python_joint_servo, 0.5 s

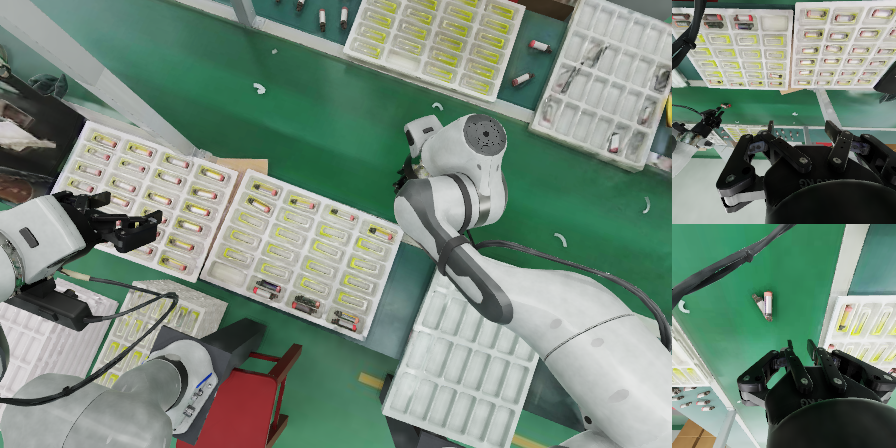R joints 5 44 28 -87 -12 132 -55, 636 15 118, 0 20 -98, -100 1 0, 30. L joints 2 -63 9 -161 4 126 7, 350 417 398, 48 -1 -88, -1 100 -2, 88. Camera 367 76 930, 13 6 -99, 36 -93 -1
right.servo_j([0.094, 0.764, 0.495, -1.517, -0.211, 2.299, -0.960])
right.gripper.move(0.030)
left.servo_j([0.037, -1.096, 0.154, -2.803, 0.074, 2.203, 0.115])
left.gripper.move(0.088)

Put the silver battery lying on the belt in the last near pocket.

right.servo_j([0.091, 0.922, 0.469, -1.223, -0.220, 2.153, -1.059])
